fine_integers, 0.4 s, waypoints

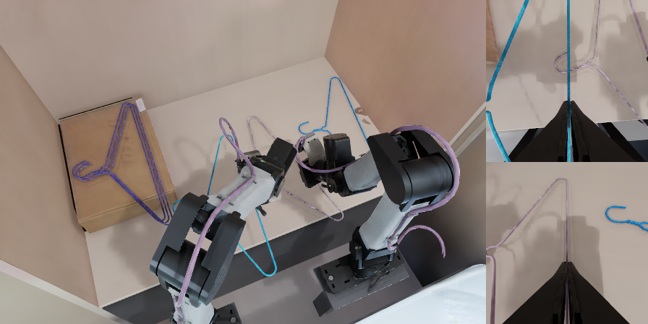R 316 -211 39, 68 16 -71, 18 -98 -5, 3. L 258 -29 104, 37 0 -93, -11 -99 -4, 4. Camera -110 143 945, 47 -19 -86, -37 -93 0
31641,-21113,3944,-28024,-2217,-11351,255,25809,-2860,10371,-30595,1749,-5817,358

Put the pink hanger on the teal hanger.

33195,-21605,7169,-27916,-2238,-12491,0,26502,-3594,12734,-30815,1779,-6623,0
